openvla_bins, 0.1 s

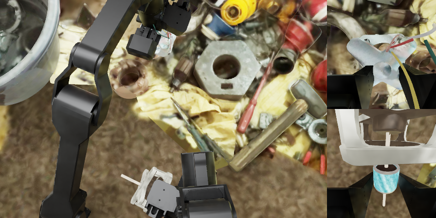R 32 211 663, -20 21 96, 41 -87 28, 39. L -21 -193 743, 6 17 98, -34 93 -14, 30. Camera 771, -1 -28 -96

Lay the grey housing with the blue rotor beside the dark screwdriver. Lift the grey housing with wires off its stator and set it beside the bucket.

127 127 127 129 126 128 0 127 127 127 130 128 128 0
